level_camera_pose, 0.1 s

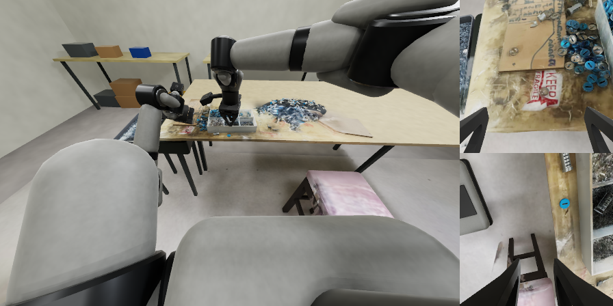R 5 285 463, 3 99 14, 19 -14 97, 30. L -225 302 529, -12 66 74, 98 20 -2, 89. Base. Camera 418, 0 71 70, 100 0 0
R501571366503599514519486597030 L444575382488566574598520498089 B500500500

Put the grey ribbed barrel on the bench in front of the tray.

R501571366502599514520486597029 B510501500
